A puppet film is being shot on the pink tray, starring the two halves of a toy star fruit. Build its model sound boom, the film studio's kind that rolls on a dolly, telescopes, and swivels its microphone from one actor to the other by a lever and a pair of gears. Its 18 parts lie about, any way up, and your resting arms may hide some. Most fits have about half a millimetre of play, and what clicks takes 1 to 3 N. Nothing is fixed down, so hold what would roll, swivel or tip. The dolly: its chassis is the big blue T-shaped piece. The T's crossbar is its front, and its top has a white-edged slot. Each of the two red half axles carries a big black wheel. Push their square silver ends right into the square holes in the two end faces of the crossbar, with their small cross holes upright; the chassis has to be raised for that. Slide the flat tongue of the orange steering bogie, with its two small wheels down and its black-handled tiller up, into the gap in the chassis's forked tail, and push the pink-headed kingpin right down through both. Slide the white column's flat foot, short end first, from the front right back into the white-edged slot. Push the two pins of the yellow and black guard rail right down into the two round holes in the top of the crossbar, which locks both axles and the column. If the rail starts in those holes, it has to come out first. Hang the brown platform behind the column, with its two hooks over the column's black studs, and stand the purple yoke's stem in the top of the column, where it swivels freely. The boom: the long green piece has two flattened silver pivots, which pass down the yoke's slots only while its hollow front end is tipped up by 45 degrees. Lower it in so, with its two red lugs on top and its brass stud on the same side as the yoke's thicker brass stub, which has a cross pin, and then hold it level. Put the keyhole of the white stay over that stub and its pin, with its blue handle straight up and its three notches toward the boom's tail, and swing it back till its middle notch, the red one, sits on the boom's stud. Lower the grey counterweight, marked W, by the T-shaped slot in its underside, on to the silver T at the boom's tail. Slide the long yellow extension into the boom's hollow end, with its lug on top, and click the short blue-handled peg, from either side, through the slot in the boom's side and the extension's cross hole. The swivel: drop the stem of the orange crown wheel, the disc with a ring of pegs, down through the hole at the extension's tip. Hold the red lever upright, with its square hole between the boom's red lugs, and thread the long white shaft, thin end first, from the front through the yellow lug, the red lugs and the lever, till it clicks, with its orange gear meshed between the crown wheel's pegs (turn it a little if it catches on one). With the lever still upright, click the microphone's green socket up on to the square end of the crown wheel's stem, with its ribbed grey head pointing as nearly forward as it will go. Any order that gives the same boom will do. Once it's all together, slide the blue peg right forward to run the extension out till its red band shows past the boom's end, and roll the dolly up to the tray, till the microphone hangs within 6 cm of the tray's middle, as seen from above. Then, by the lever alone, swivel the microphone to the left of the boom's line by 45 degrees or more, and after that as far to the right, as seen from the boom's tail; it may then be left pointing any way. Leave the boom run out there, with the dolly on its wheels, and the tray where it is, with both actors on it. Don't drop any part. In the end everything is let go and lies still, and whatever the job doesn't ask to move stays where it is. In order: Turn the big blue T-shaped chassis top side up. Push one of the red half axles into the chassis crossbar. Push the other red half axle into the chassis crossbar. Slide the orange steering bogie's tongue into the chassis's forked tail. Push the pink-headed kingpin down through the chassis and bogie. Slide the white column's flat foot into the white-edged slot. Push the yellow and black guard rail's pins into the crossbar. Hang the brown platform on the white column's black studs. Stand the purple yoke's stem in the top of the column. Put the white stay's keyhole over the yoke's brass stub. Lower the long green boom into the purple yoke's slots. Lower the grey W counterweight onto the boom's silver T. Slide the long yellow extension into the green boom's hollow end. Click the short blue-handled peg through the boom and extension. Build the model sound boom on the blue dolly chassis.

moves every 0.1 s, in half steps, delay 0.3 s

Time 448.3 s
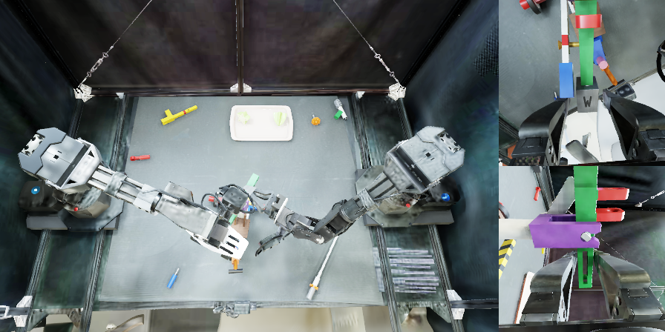C566 R495696324413499550498400495018 L479699287503600507589501454043

L493398501503484499491
L492432509504488502491
L489462526502490501494
L486478538502490501500
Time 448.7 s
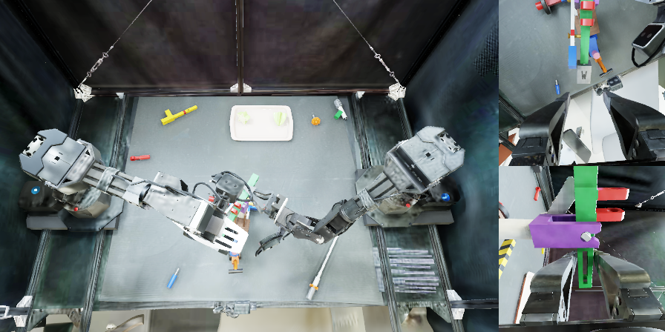C566 R495696324413499550498400495018 L478679286504600508592500460042

L481492559503486499500
L473502578504484500500
L481502559503488497500
L481512559503488499500
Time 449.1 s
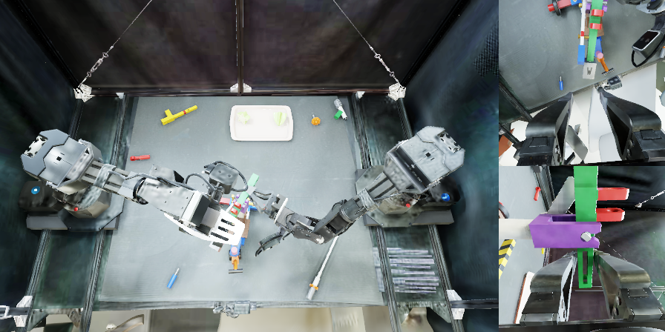C566 R495696324413499550498400495018 L476673289502600509594502465035

L477520564503486499500
L472528575504482500500
L481520559503486499500
L481522559503486499500
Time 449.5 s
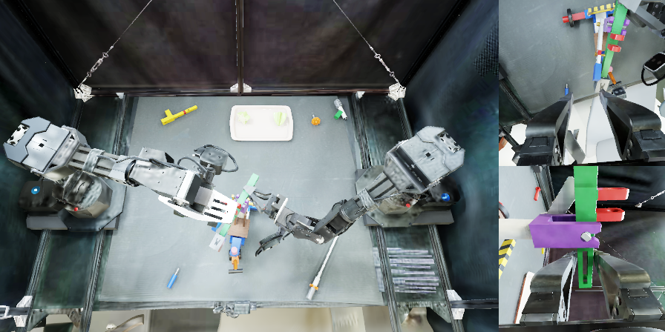C566 R495696324413499550498400495018 L472674298501599511596502471035

L477526564503486499500
L471532577504484502500
L478524560504486502500
L479526559504488502500
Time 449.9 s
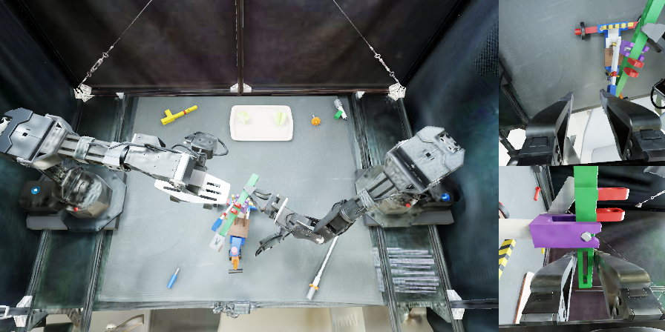C566 R495696324413499550498400495018 L468679308500599512598502479035

L477528564504486500500
L472534575504484500500
L479526559504488502500
L479526559504488502500
